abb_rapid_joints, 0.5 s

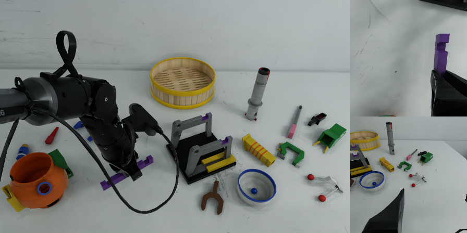R joints -7 1 0 -3 23 0, 172 -321 139, 93 -11 -35, -9 -99 5, 100. L joints -25 106 -72 -7 50 31, 339 114 66, 11 -15 -98, -80 -60 0, 12. Camera 14 19 515, 74 -1 -67, 0 -100 1
T_ROB_R: MoveAbsJ [-6.5,0.8,0.1,-3.0,23.5,-0.1], vmax, fine, tool0;
T_ROB_R: g_MoveTo 99.8;
T_ROB_L: MoveAbsJ [-25.1,106.2,-72.3,-6.7,50.3,31.3], vmax, fine, tool0;
T_ROB_L: g_MoveTo 11.6;

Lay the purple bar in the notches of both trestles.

T_ROB_L: MoveAbsJ [-25.1,107.1,-73.2,-7.3,51.5,39.0], vmax, fine, tool0;
T_ROB_L: g_MoveTo 0.0;
